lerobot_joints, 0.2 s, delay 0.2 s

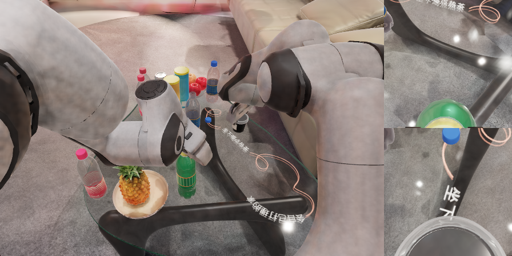R joints 4 38 -4 -100 16 145 -13, 687 -244 115, 12 12 -99, 71 -71 0, 68. L joints -16 -4 -18 -152 -22 167 77, 412 -5 221, 24 -24 -94, -71 -71 0, 30. Camera -93 9 760, 75 -5 -66, -7 -100 0
{"right_j1.pos": 3.5, "right_j2.pos": 38.5, "right_j3.pos": -4.2, "right_j4.pos": -100.2, "right_j5.pos": 16.4, "right_j6.pos": 144.6, "right_j7.pos": -12.6, "right_grip.pos": 87, "left_j1.pos": -15.7, "left_j2.pos": -4.1, "left_j3.pos": -17.9, "left_j4.pos": -151.6, "left_j5.pos": -22.4, "left_j6.pos": 166.5, "left_j7.pos": 77.0, "left_grip.pos": 39}

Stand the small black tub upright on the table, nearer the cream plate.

{"right_j1.pos": 3.5, "right_j2.pos": 38.8, "right_j3.pos": -4.1, "right_j4.pos": -99.8, "right_j5.pos": 16.4, "right_j6.pos": 144.6, "right_j7.pos": -12.7, "right_grip.pos": 79, "left_j1.pos": -15.5, "left_j2.pos": -4.2, "left_j3.pos": -18.1, "left_j4.pos": -151.5, "left_j5.pos": -21.9, "left_j6.pos": 166.3, "left_j7.pos": 76.4, "left_grip.pos": 89}
